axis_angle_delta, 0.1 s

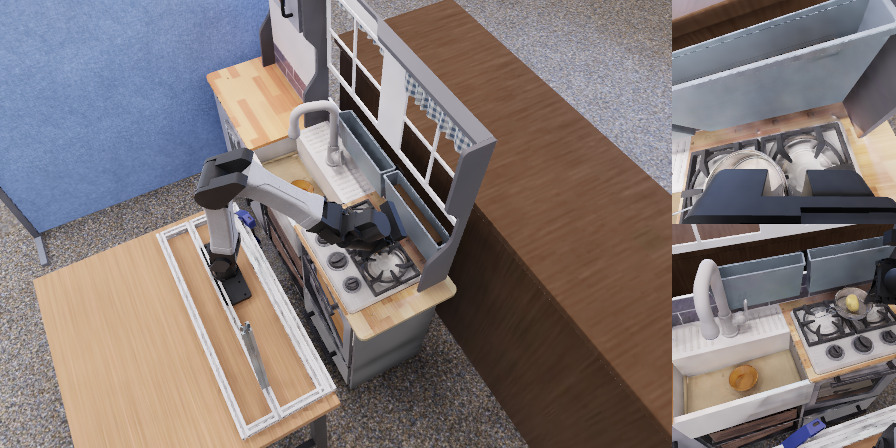R 360 -158 63, 72 4 -70, -15 -97 -20, 5. Camera -66 -733 1209, 27 50 -83, 88 -47 0

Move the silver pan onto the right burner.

position: 0.6 -4.0 -0.1; rotation: 0.11 -0.08 -0.99 3.6; gripper: 0.0
